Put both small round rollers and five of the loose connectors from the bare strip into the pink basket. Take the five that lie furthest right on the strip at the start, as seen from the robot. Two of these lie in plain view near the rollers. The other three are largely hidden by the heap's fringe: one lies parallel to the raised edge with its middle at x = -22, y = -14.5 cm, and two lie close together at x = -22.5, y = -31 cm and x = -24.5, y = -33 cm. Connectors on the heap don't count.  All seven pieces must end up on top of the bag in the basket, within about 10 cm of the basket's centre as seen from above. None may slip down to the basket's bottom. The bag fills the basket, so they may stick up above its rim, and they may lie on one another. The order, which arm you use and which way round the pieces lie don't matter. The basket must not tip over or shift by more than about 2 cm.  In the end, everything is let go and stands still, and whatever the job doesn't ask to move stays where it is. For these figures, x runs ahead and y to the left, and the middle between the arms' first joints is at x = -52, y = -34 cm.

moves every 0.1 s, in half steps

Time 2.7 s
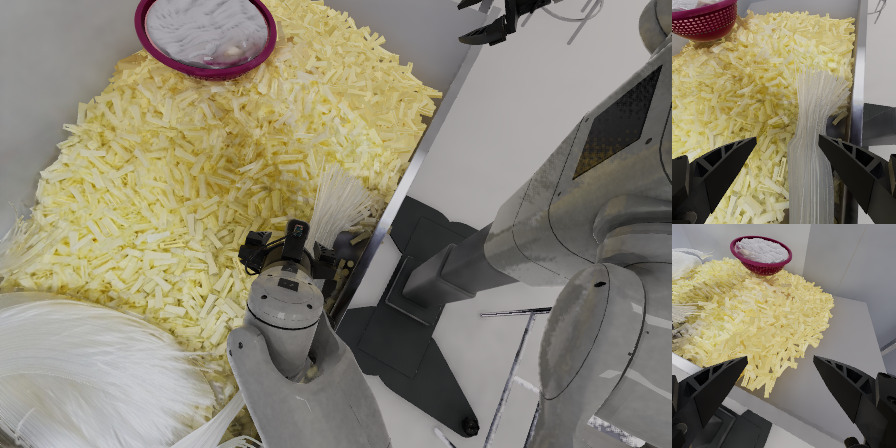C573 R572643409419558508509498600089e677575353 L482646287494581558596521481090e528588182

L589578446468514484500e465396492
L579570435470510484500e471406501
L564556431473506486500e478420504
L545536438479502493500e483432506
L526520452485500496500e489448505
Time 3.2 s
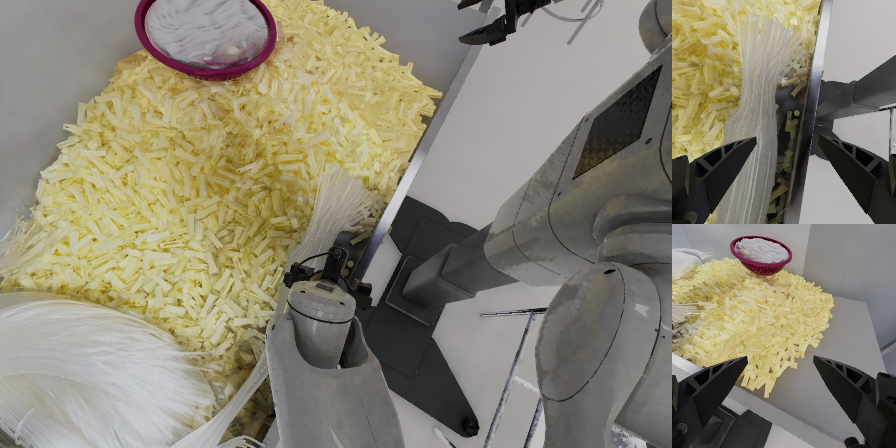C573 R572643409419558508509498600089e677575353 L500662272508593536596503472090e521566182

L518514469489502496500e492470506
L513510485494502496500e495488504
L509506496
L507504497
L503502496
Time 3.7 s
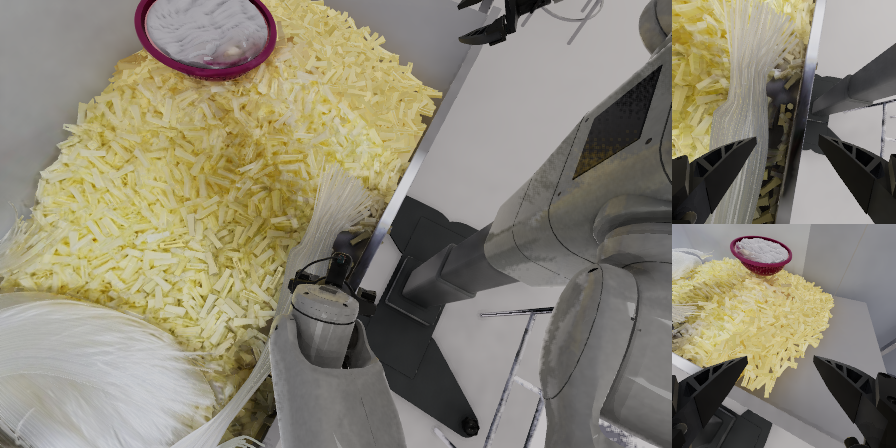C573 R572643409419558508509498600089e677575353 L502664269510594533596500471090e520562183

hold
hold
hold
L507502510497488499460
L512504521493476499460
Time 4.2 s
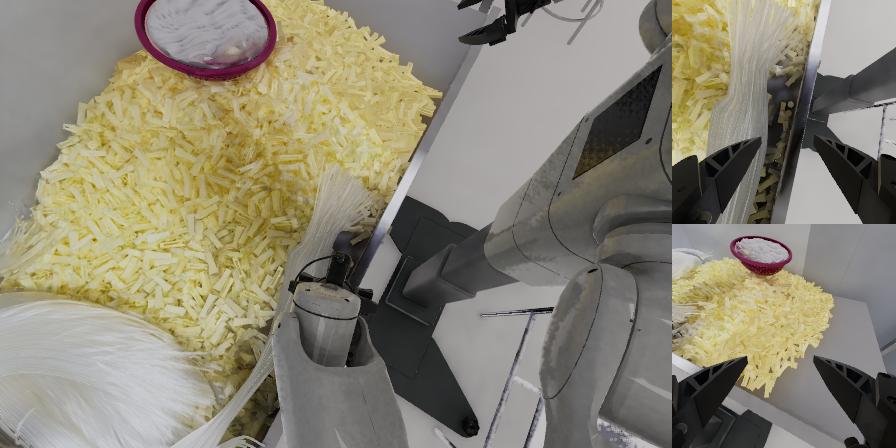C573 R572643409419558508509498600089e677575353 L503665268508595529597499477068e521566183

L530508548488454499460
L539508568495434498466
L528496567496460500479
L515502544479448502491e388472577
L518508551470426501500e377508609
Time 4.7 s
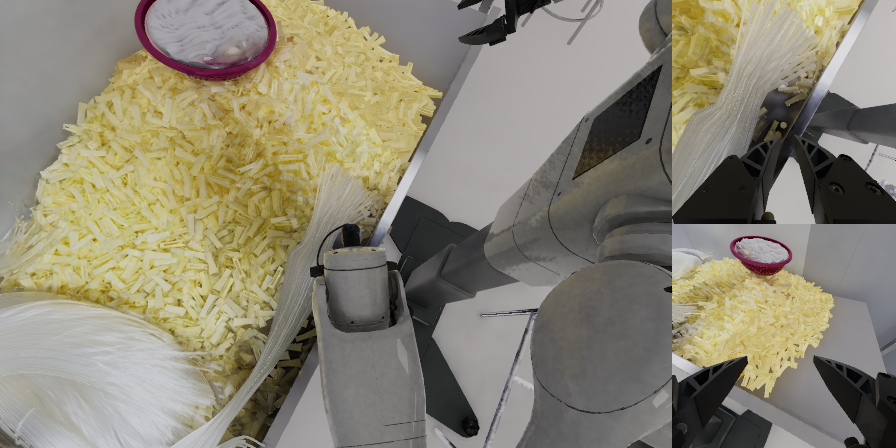C573 R572643409419558508509498600089e677575353 L510666282503595531599494509025e518582187

L532516558468416502500e378534628
L548528552464410504500e381552649
L570544553475414508500e399572654
L588556553482420513500e420590657
L596562547494434519500e454602643
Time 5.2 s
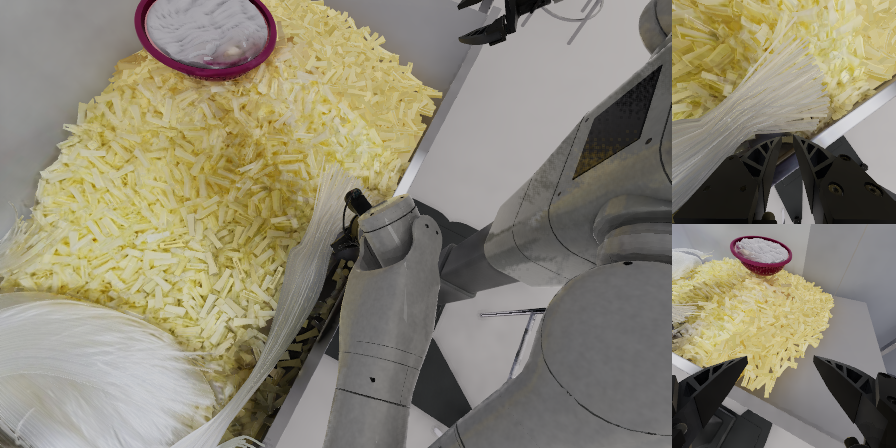C573 R572643409419558508509498600089e677575353 L514670301481593533584497554025e507594203

L600558549509452522500e491610622
L584538546516480514500e513582578
L553524532512496507500
L514510515507498505500
L511506504
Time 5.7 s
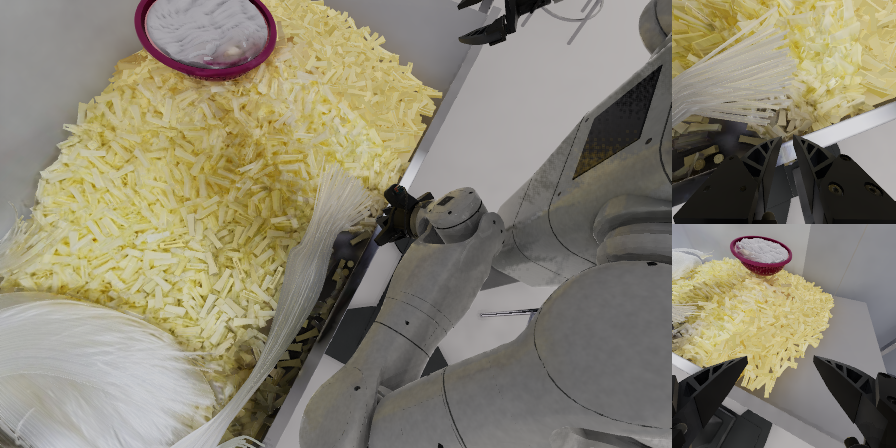C573 R572643409419558508509498600089e677575353 L527677309466586537574500567025e507609219

hold
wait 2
L492506506
L486514511
L470524521
L459530531500502500500
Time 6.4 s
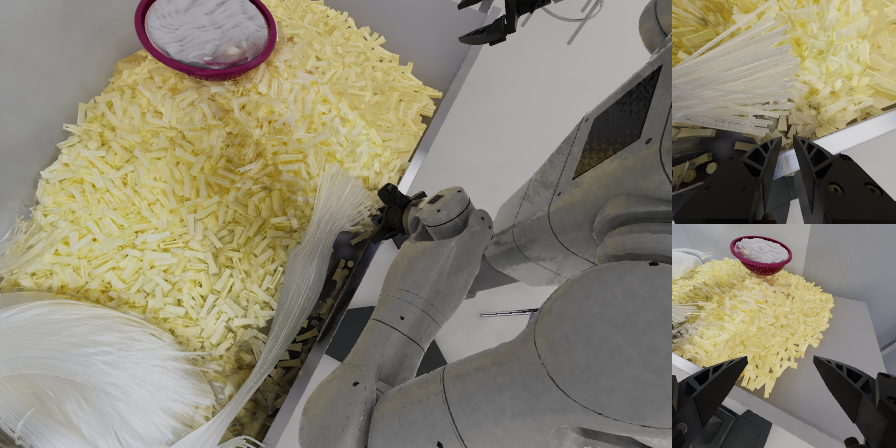C573 R572643409419558508509498600089e677575353 L524681312467587537574500567025e507609220

L454532533
L454530533
L467528527498502501500
L477524520
L486520516
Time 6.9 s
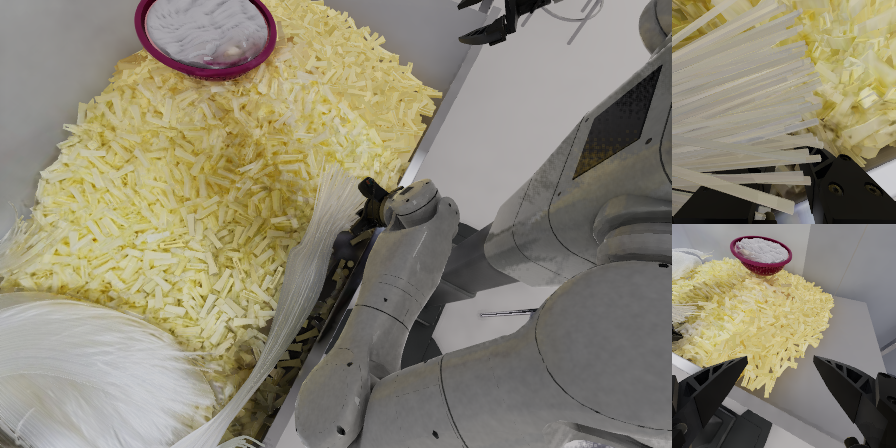C573 R572643409419558508509498600089e677575353 L516689318467587537575500566025e506610224

L488516512
L493508508501500502476
L497502504501500502476e505506497
L501500502502500499489
L500500500500500500490
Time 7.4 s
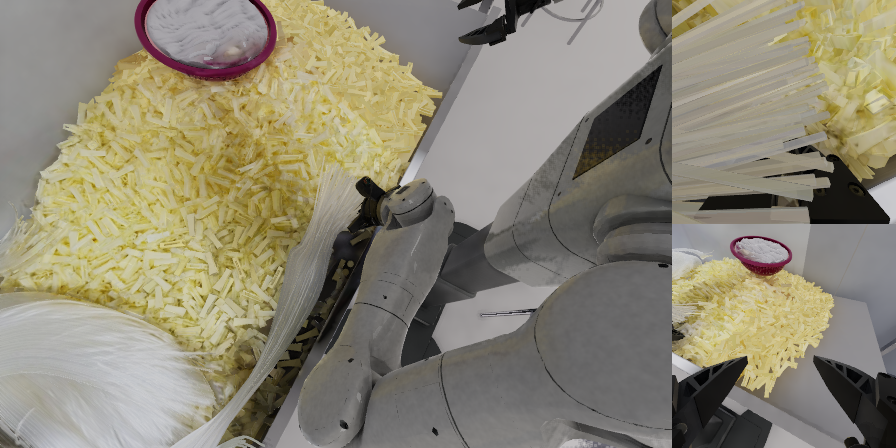C573 R572643409419558508509498600089e677575353 L515690320467587537575500566011e507611225

L500500500500500500490
L500500500500500500490
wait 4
L500486500
L502474499
L517454489
L535440481
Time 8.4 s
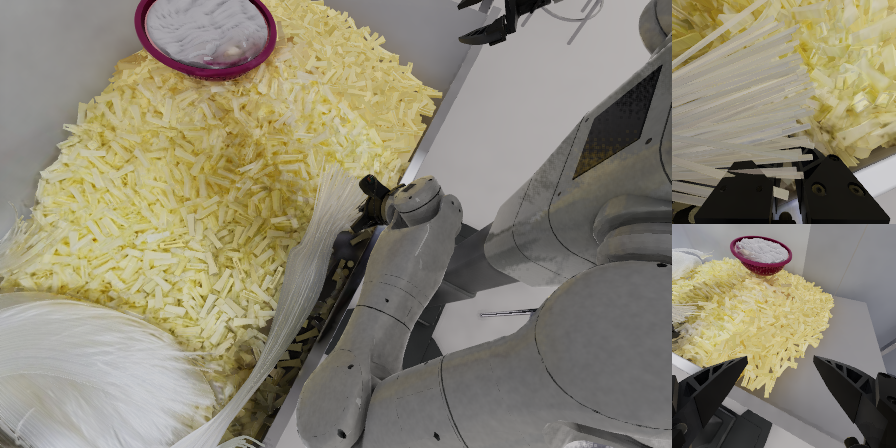C573 R572643409419558508509498600089e677575353 L518684318467587537575501566011e506610224

L550424476498502496490
L558414472495502494490
L536406487477500480490
L517406503460500464490
L478400542472500474490
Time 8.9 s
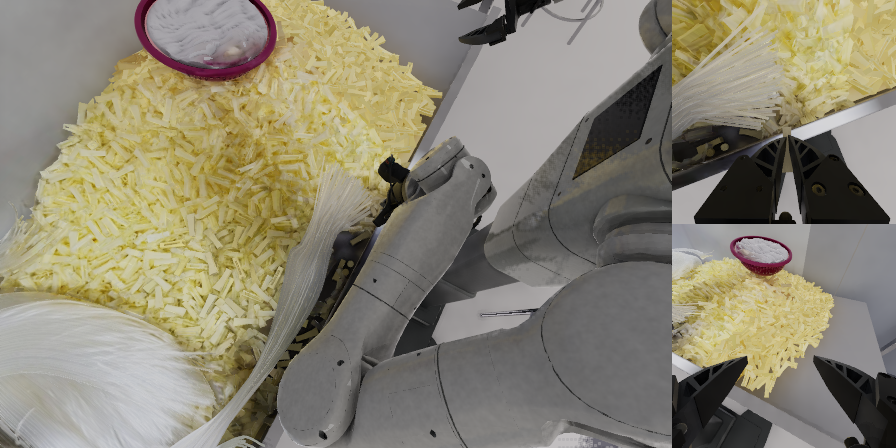C573 R572643409419558508509498600089e677575353 L529666312485597520575499566011e500603231

L443398557478500486490e419364604
L410406586496500506490e449390578
L395422600512500521490
L405434597517500521490
L409436596516498519490e488438544
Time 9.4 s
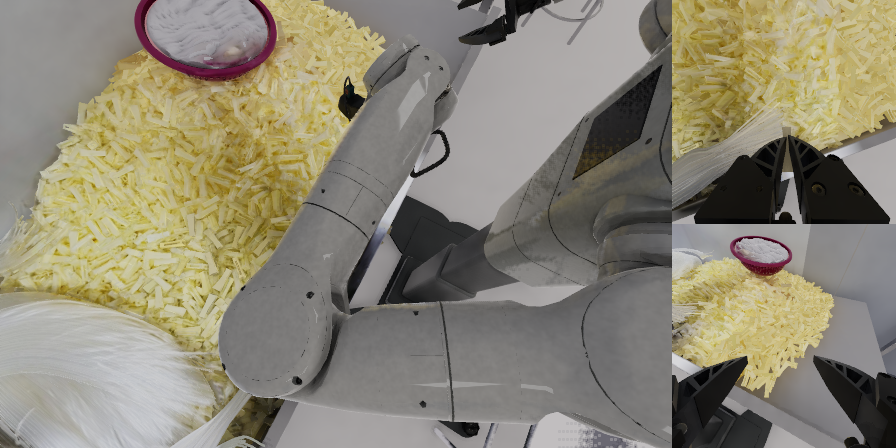C573 R572643409419558508509498600089e677575353 L509647333479596520575502566011e490583248

L410436595515498517490e491432545
L405432593514500520490
L405434593514500520490
L409436593514498520490
L412436594516498519490e507450550
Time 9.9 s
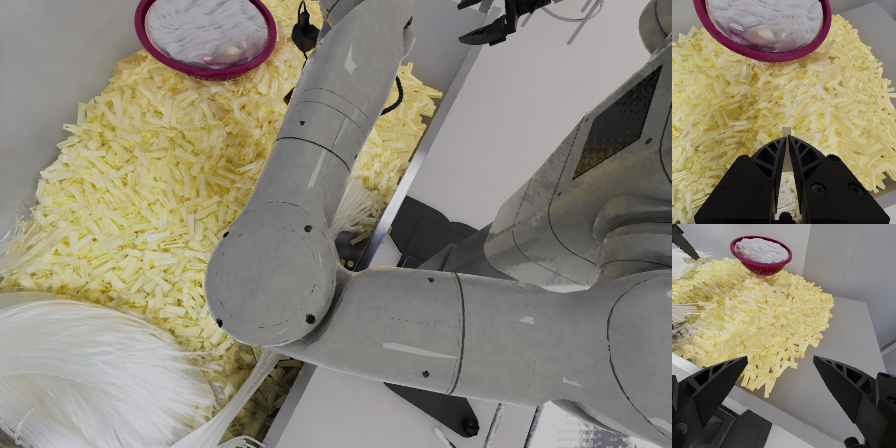C573 R572643409419558508509498600089e677575353 L486632357465588532574506567011e490572259

L413434596515500517490e511450550
L404430591512500521490
L410434590513498518490
L426444581512498516490
L437452568511498513490
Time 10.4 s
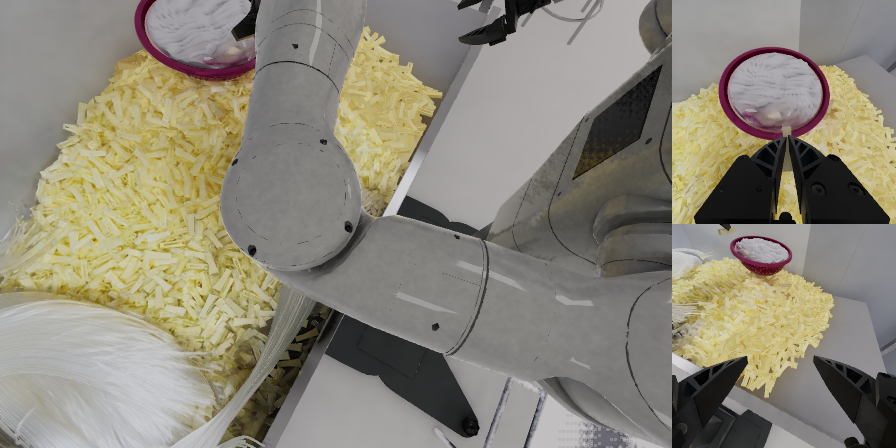C573 R572643409419558508509498600089e677575353 L465618378452577541573509568011e493565272

L458466547506500508490
L472476529505500506490
L489488514e504506509
L495494504
hold
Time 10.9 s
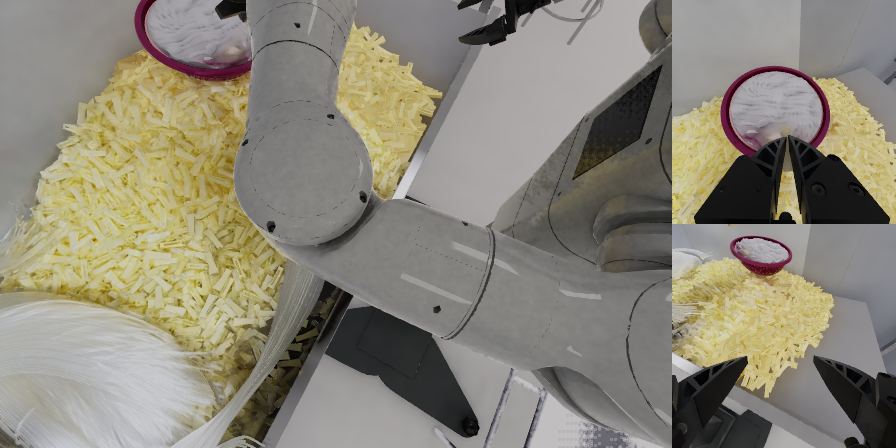C573 R572643409419558508509498600089e677575353 L460614384450574544573509568011e495564276

hold
hold
L494508505
L488516512
L477538527
L469554537
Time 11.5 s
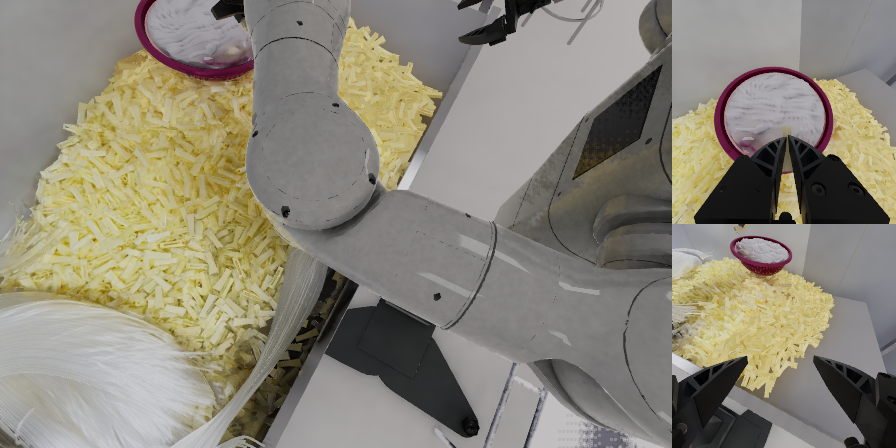C573 R572643409419558508509498600089e677575353 L456618388449574544573509568011e498566280

L466564539
L466562541
L476550529
L486536518
L494526512
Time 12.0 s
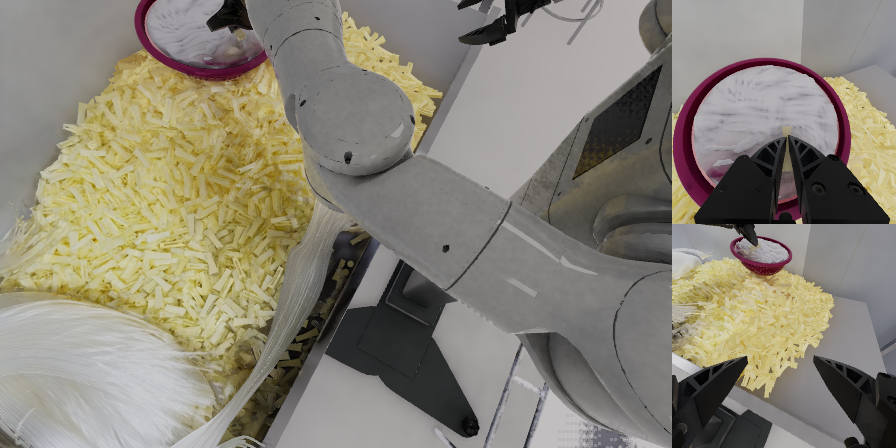C573 R572643409419558508509498600089e677575353 L449630395449574544573509568011e506571291

L496522506
L499512503500500500514
L498504501500500500513
L498498501500500500510
hold
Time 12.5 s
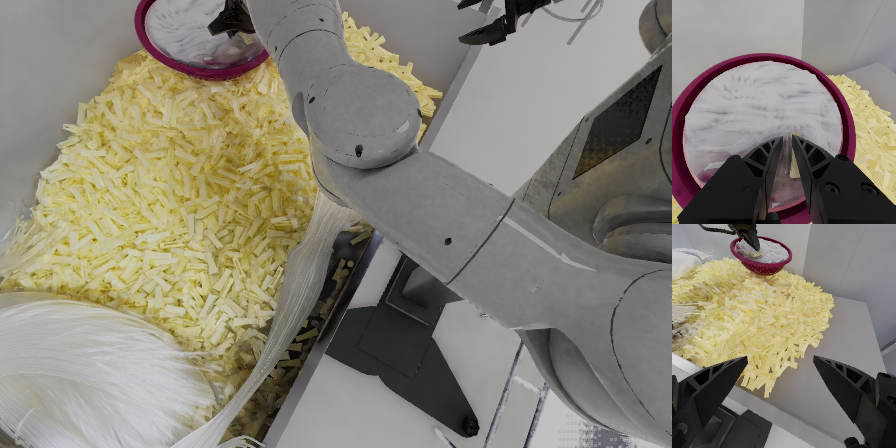C573 R572643409419558508509498600089e677575353 L449633396449574544573509568022e508572293

hold
hold
hold
hold
hold
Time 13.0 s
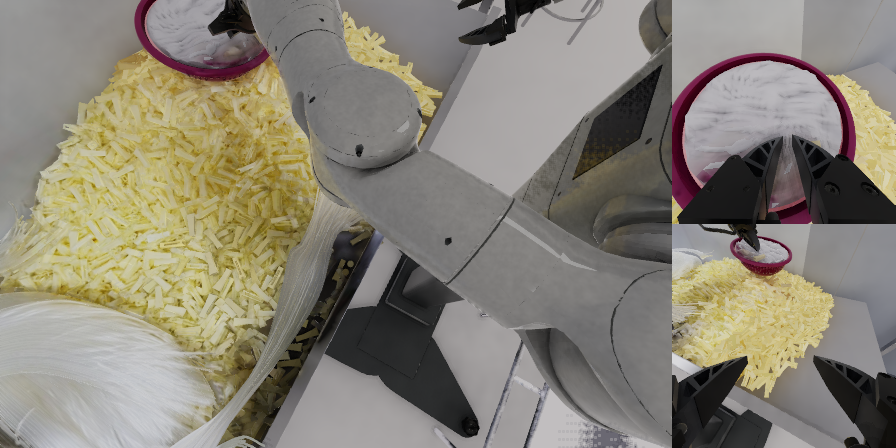C573 R572643409419558508509498600089e677575353 L449633396450575544573509568022e507572292

hold
hold
L504488500
L509476500
L515458495
L519448489
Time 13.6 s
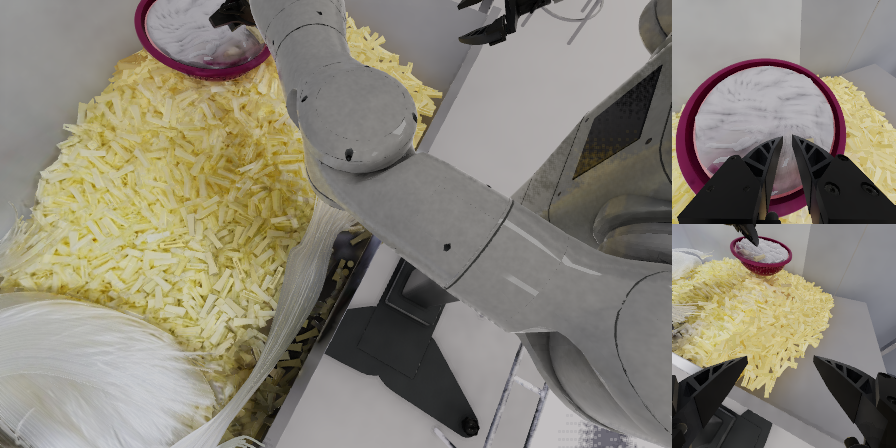C573 R572643409419558508509498600089e677575353 L451627395449575543573510568022e505570289

L540476458496504495507
L562508430492508493507
L575532408488512488500
L587542400485512487500
L588546397485514487500e465532415
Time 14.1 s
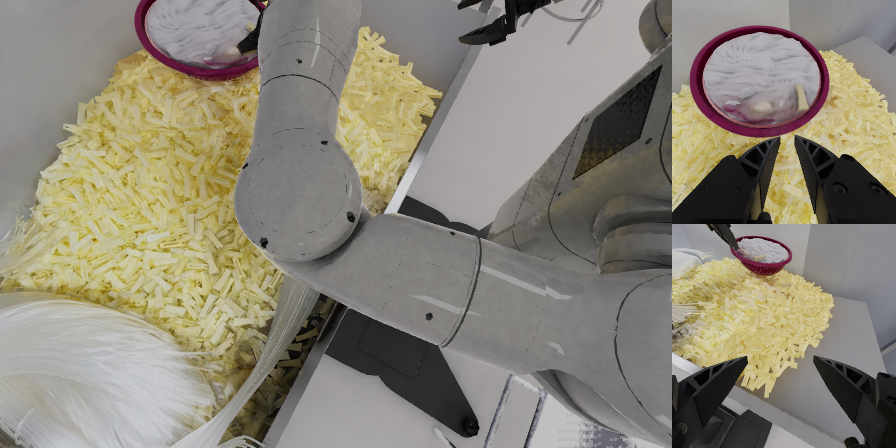C573 R572643409419558508509498600089e677575353 L469631376459582539579511561028e494570271

L591546398485514487500e474534419
L591548394484512486500
L591546398484512486500
L588546397484512486500
L590546396485514487500
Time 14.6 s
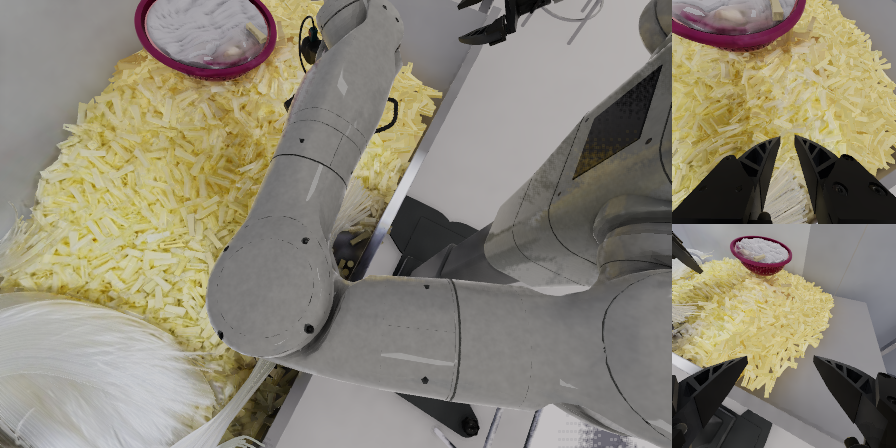C573 R572643409419558508509498600089e677575353 L493641350474591531587508549028e489575254

L591546394485514487500
L591546394484512486500
L591546394484512486500
L592546396485512487500e500494458
L592548396485512487500e500494462
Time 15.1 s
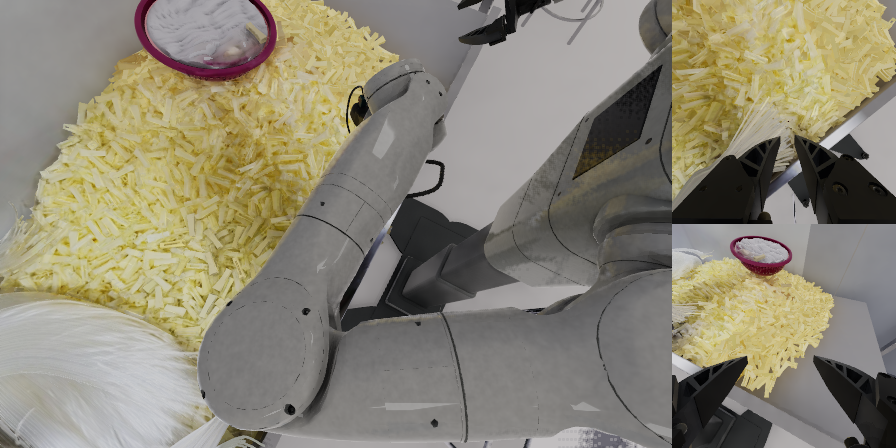C573 R572643409419558508509498600089e677575353 L514652327487597522592504539028e488577242

L585544401486514489500
L567554423503510496500
L551568444516506501500
L538582459529504504500
L522588476540502509500
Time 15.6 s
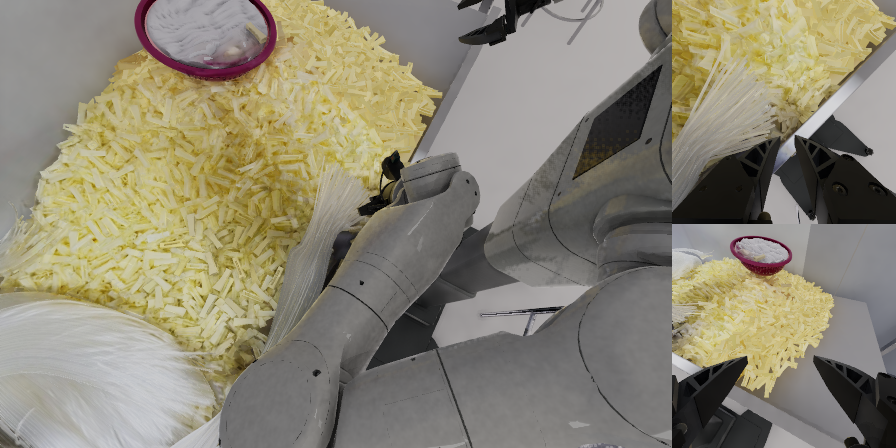C573 R572643409419558508509498600089e677575353 L527666313488594532595502531028e492585228

L518574478530500508500
L516556479520498504500
L509528487509498500500
L505512491
hold
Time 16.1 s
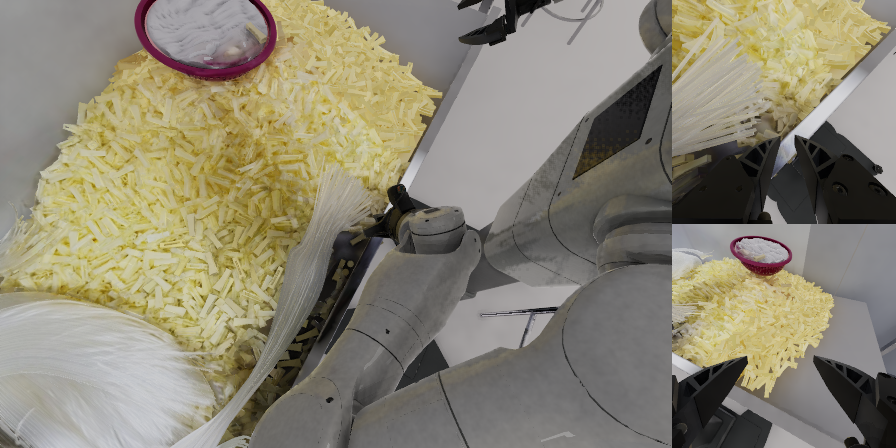C573 R572643409419558508509498600089e677575353 L529677310484587547595501531028e497591218

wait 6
L493506508
L487512515500504500500
L479522526
L471528532498506501500
L477534531
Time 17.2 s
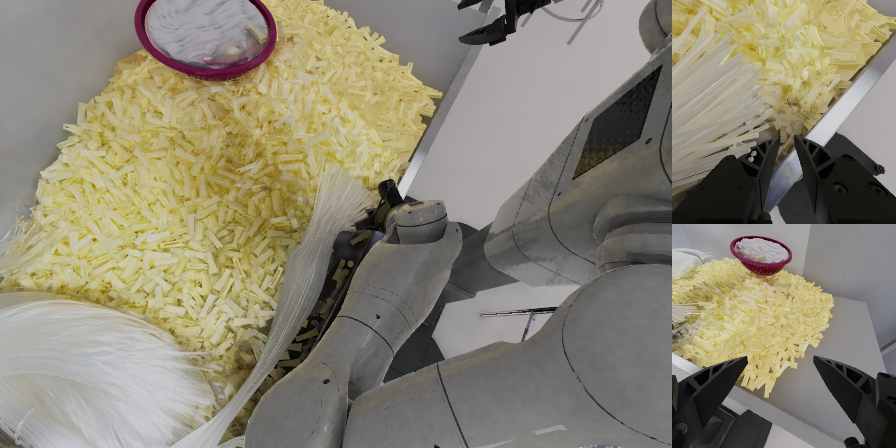C573 R572643409419558508509498600089e677575353 L525682315486587548596500528028e496592222

L485536525
L494534521
L499530516
L498524514e507520510
L499520512e507518505
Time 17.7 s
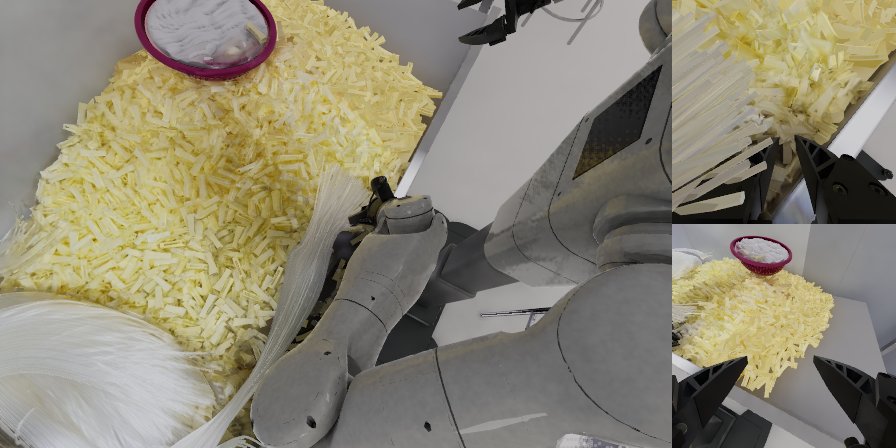C573 R572643409419558508509498600089e677575353 L523689320486587548596501528028e496596227

L502512504500500500472
L503504501500500500472
L502502499500500500485
L502500499500500500490
L500500500500500500490
L500500500500500500490
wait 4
L500486500
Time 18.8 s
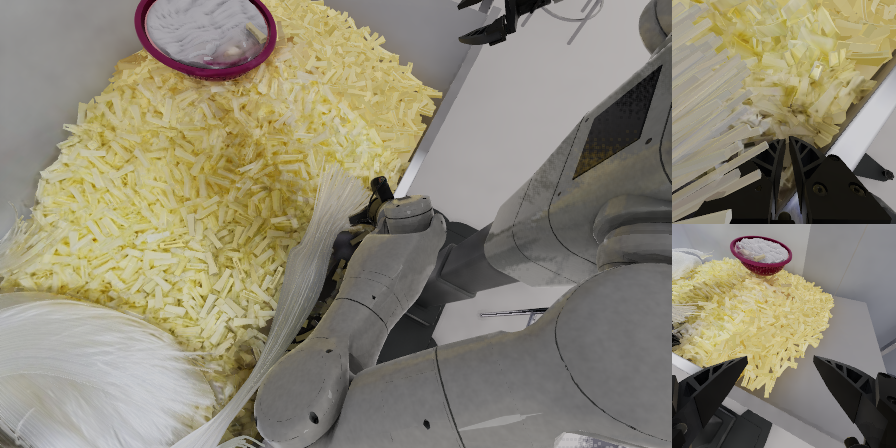C573 R572643409419558508509498600089e677575353 L523690320486587548596501528012e497597228

L500474500
L498442501
L496416502
L496396506485500496490
L495390504469500491490
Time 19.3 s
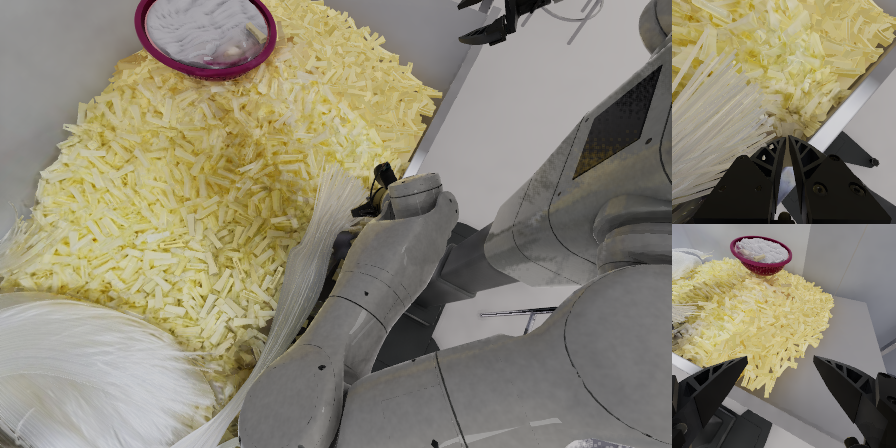C573 R572643409419558508509498600089e677575353 L525674318489592538596499529012e494590228

L487388528463500492490e471458578
L477400536456500492490e472440611
L445416565480494501490
L408424589503488514490
L394438589513484518490
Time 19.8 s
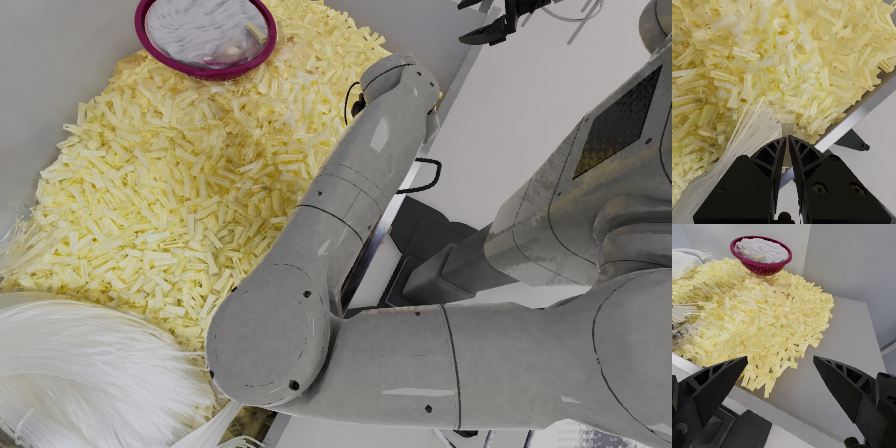C573 R572643409419558508509498600089e677575353 L512653330488597519593505535012e489578247

L395442591515484517490e495450540
L393442590516484519490e499450543
L389438592517484521490
L394442589516482519490
L396442588516482519490
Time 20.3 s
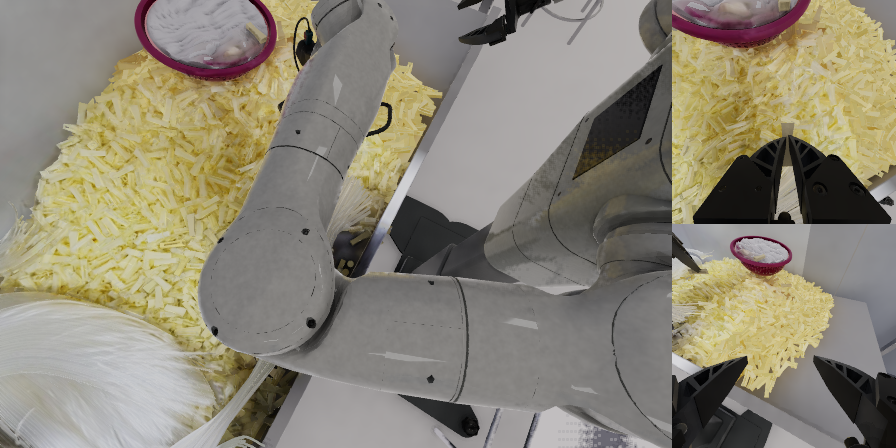C573 R572643409419558508509498600089e677575353 L485640353469591529585513550012e489571257

L397442590518484518490
L399442589518484518490
L399444589515484517490
L400444591515484517490
L403446585515484517490
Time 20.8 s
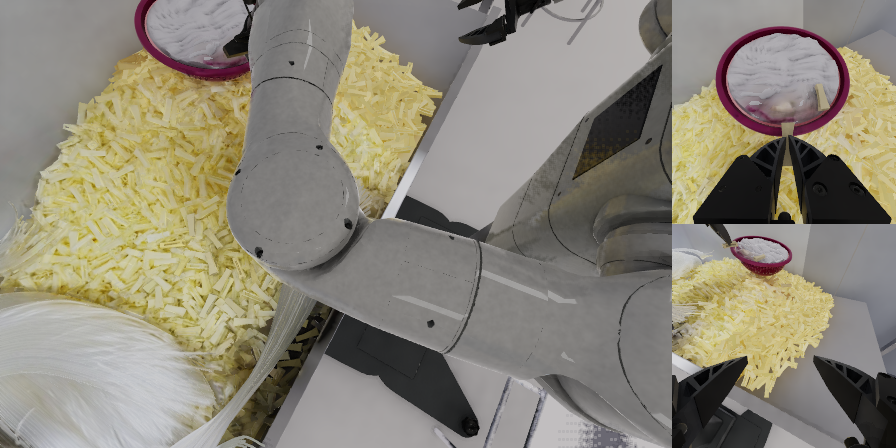C573 R572643409419558508509498600089e677575353 L461628373452581535576517563012e493568271

L410452579514486515490
L430484567509490509490
L449514556503494505490
L470536539
L483544524
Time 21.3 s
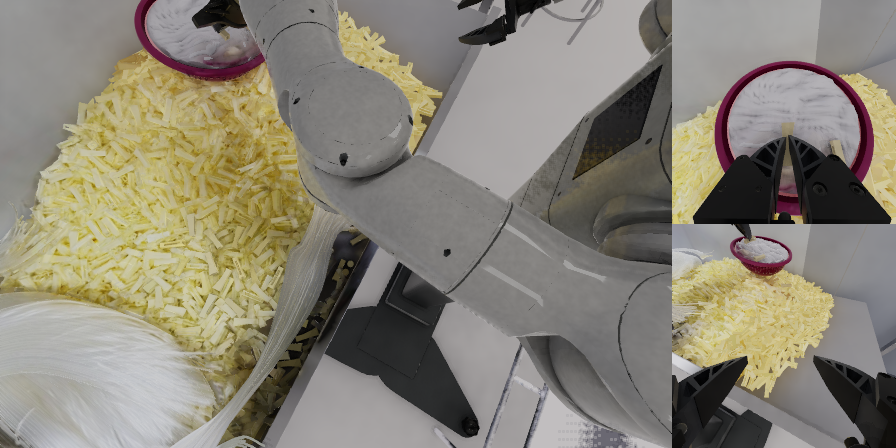C573 R572643409419558508509498600089e677575353 L444626389444574536569518570012e505569290

L492538511
L499528503
L502514499500502500514
L501506497500500500512
L499500498500500500509
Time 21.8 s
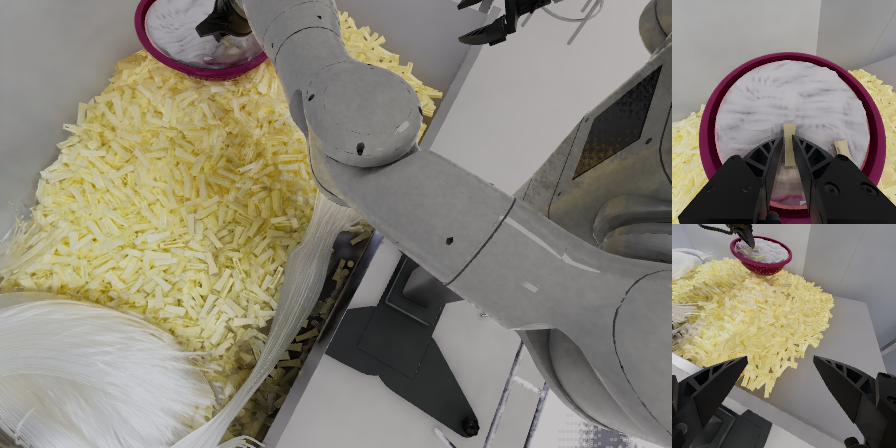C573 R572643409419558508509498600089e677575353 L443631390444574536569519570022e507571292

hold
hold
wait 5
L503490501
L508480503
L513464498
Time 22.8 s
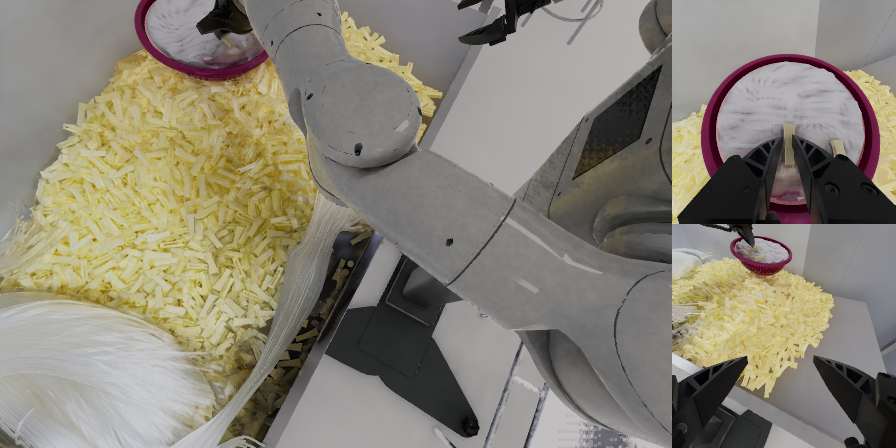C573 R572643409419558508509498600089e677575353 L445629390444575536569518570022e507570292

L517452494
L537466507503500505500
L557484521503500510500
L575510535503502510500
L577522540503502510500
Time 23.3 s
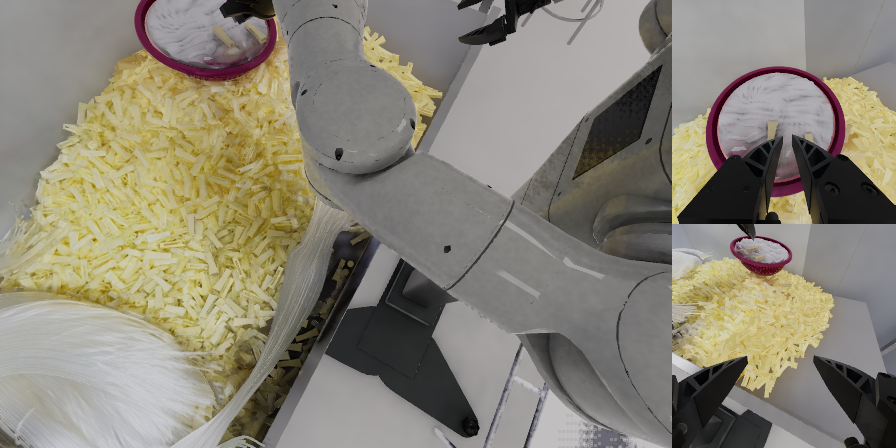C573 R572643409419558508509498600089e677575353 L456624394439570537567521571022e506569291

L557522530502502508500
L538514519
L514506506
L505502502
hold
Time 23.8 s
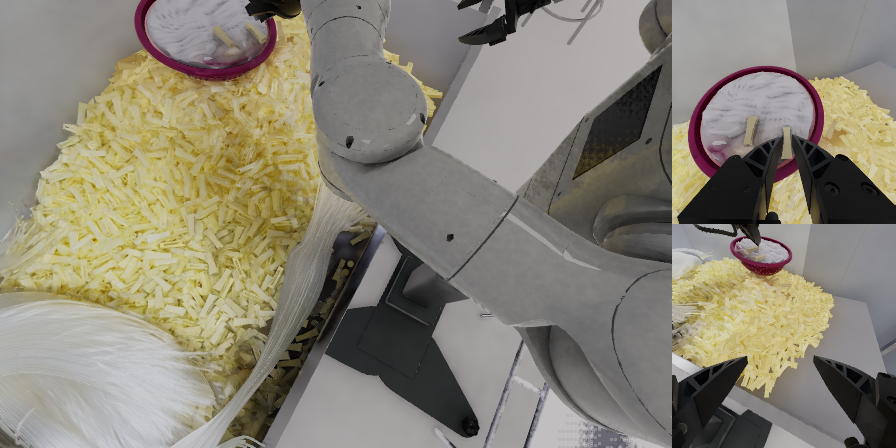C573 R572643409419558508509498600089e677575353 L463626398438568538568523570022e509572294

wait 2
L494516501501496502500
L491530504
L490542507500498500500
L486542509500496500500
L488532508
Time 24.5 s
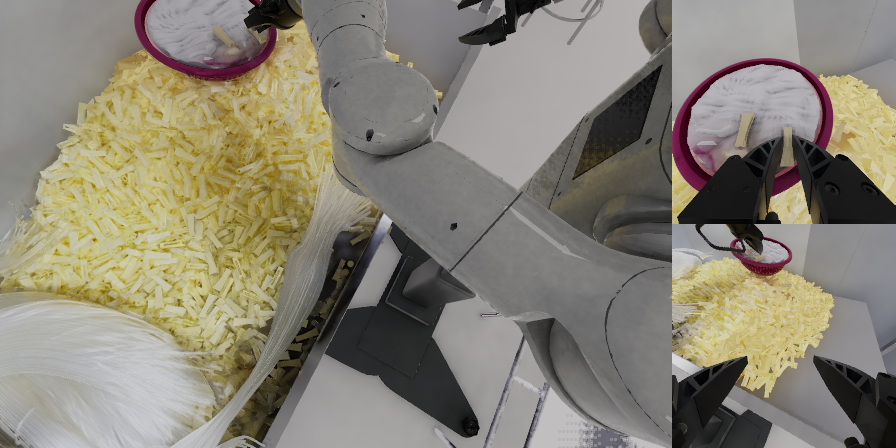C573 R572643409419558508509498600089e677575353 L459634399436567537565523573022e513575297

L493520508
L492512506
L491512504
L495508504498500501478
L501504502498500501478
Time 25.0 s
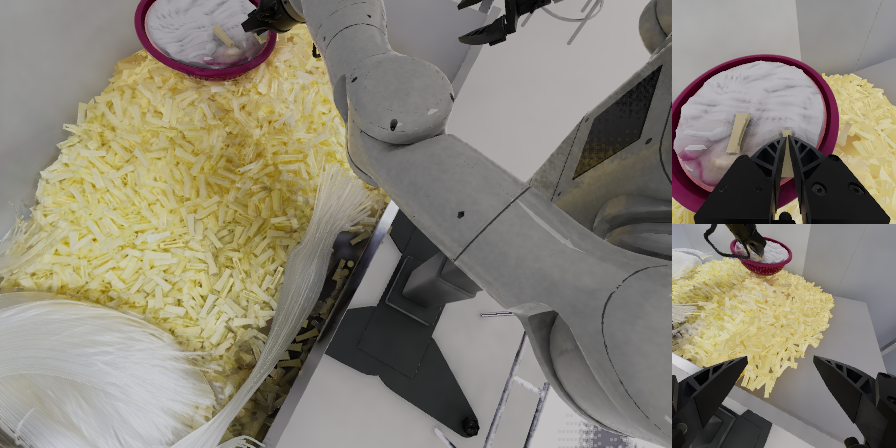C573 R572643409419558508509498600089e677575353 L457636400435567536564523573011e517577300

L504502503500502500490
L502502499500502500490
L500502500500500500490
hold
hold
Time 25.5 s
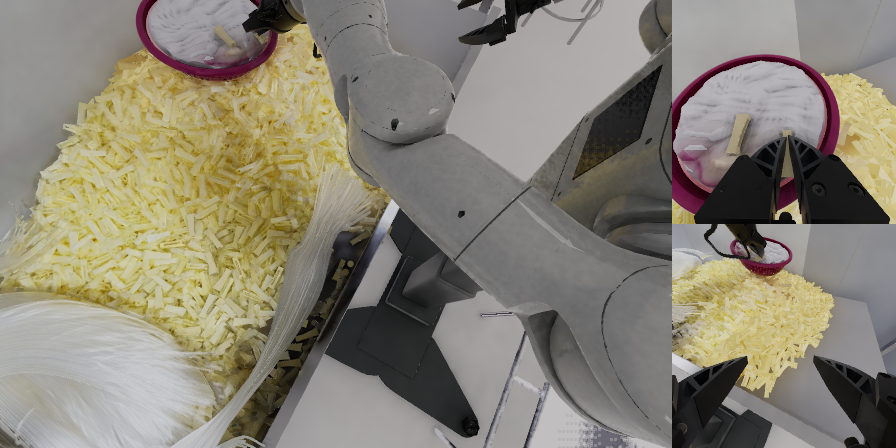C573 R572643409419558508509498600089e677575353 L458637400435567536565523573011e517576300

hold
hold
L500486500
L497472499
L470462492500506504490
L442462486500512509490
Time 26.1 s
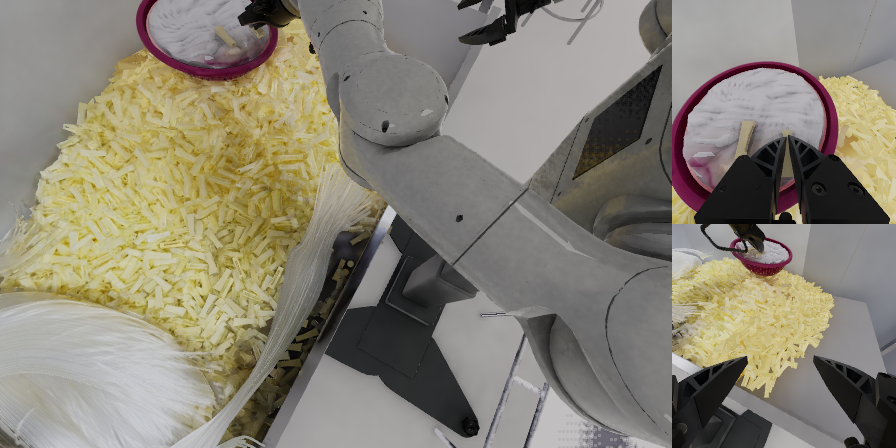C573 R572643409419558508509498600089e677575353 L455633400436566539567524570011e514575299

L438478481498510510490
L450492484497508508490
L477508493497506504490
L487514495
L497510499500500500514
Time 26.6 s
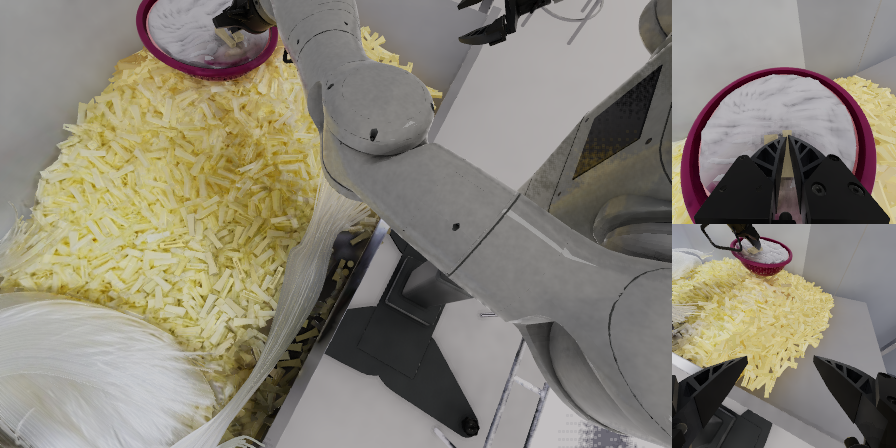C573 R572643409419558508509498600089e677575353 L447633397435564541570528566011e511574295

L503506501500500500513
L500500500500500500510
hold
hold
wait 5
L505488502
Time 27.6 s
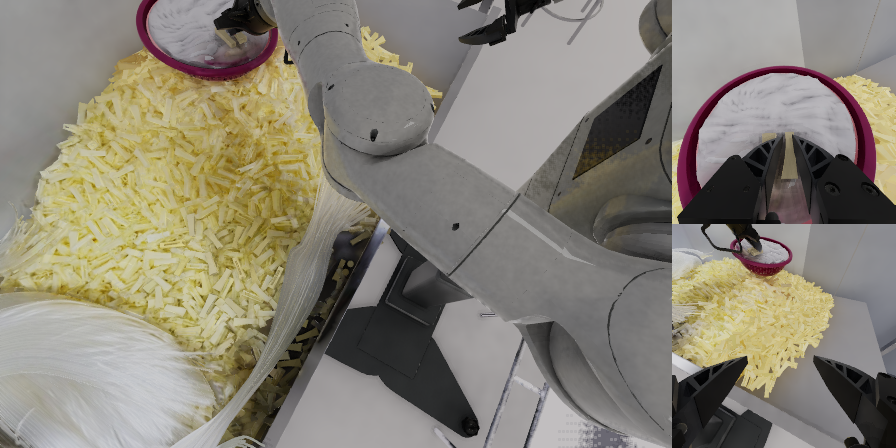C573 R572643409419558508509498600089e677575353 L447633397435564541570528566022e510574295

L512478503
L519460498
L522450491
L532472456501494493507
L542500422498490487507
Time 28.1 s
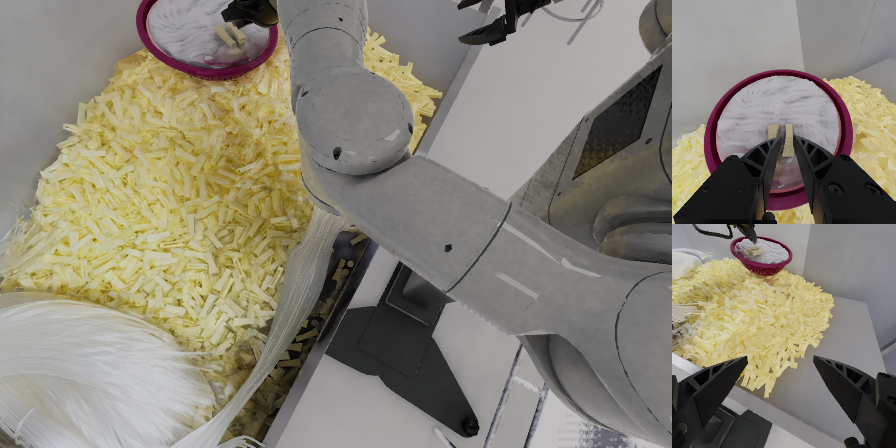C573 R572643409419558508509498600089e677575353 L454626391436566539569527568026e504571288

L547522395498488481500
L553532385497486479500e448538407
L555538380496484478500e458542409
L561544379497484475500
L556540377496484478500
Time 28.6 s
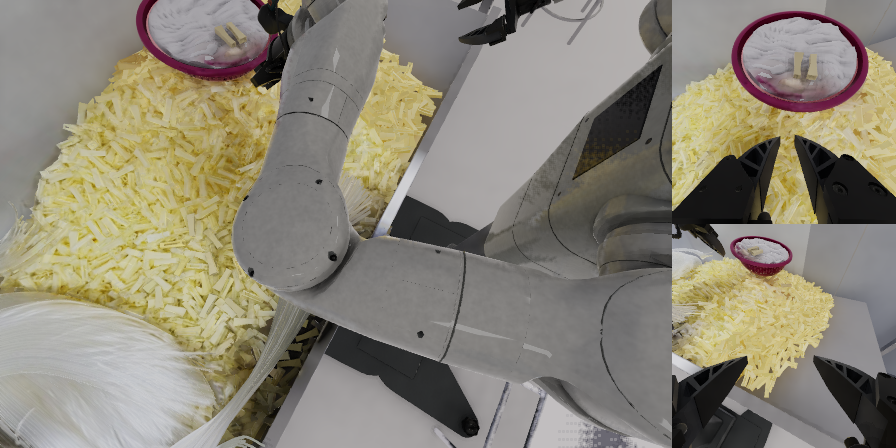C573 R572643409419558508509498600089e677575353 L467634365444577529563518575028e493576268

L557536379496484478500
L559538378496484478500
L557538379497484479500e484486417
L556538377496484478500e488476415
L550530378495486480500
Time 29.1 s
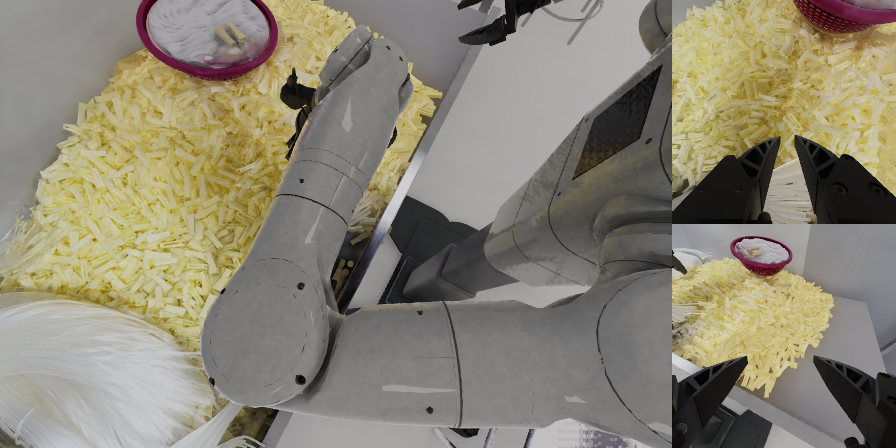C573 R572643409419558508509498600089e677575353 L484644332459589518553507584028e489577244

L552530379495484480500
L558536376494484478500
L560538375494484478500e513482407
L557538375494482478500e518476405
L552532377495484480500
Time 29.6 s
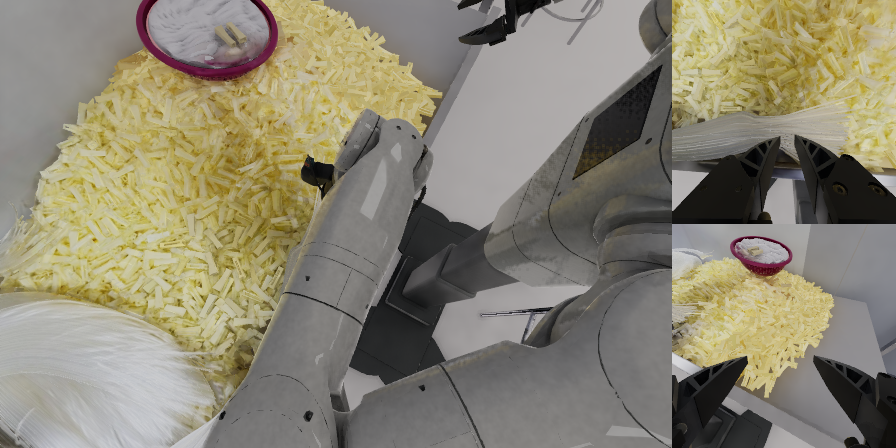C573 R572643409419558508509498600089e677575353 L498653301474596509542502591028e492575222

L554532378495484480500
L552546392496484482500
L545554409495486485500
L530566439493492490500
L518572464495496494500
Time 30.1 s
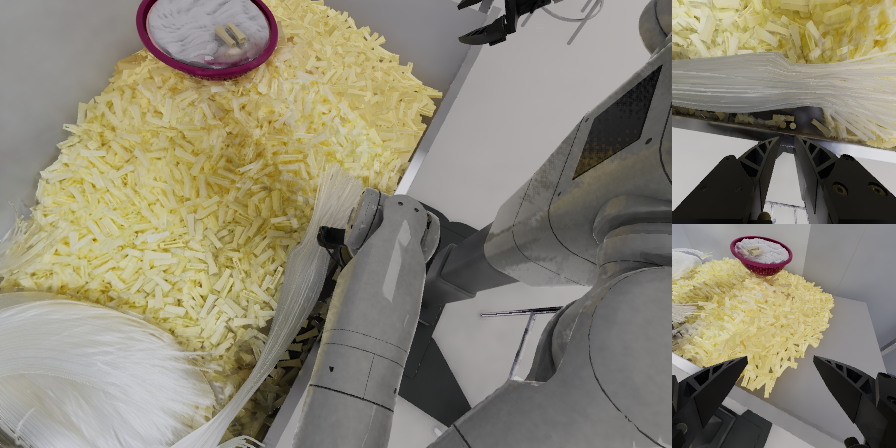C573 R572643409419558508509498600089e677575353 L508666280485599504533501595028e500576204

L510558484e494510512
L505542493e490506516
L496516502
L496504502
hold
